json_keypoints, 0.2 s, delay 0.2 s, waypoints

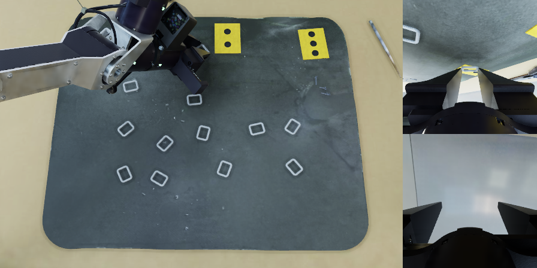R 233 -359 174, 98 -19 2, 19 97 -12, 88. L 393 -2 29, 42 -58 -70, 81 58 1, 24. Camera -7 -5 706, 35 0 -94, -1 -100 -1
{"right": {"points": [115.1, -336.1, 171.4, 222.7, -411.2, 180.9, 243.1, -306.2, 167.5]}, "left": {"points": [343.3, 67.8, 112.8, 411.4, 11.0, 29.0, 375.6, -14.6, 28.8]}}

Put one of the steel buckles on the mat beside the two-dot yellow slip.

{"left": {"points": [366.0, 73.1, 111.1, 431.8, 14.5, 27.5, 400.5, -7.8, 27.3]}}
